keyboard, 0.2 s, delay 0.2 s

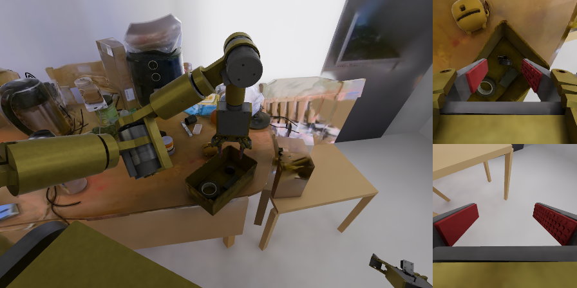R 621 813 271, 33 69 64, 91 -4 -42, 83. L 47 479 487, 0 99 12, 100 1 -8, 58. Base. Head 24 42. Camera 578, 0 66 75, 100 0 0

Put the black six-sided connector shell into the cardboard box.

L> r1
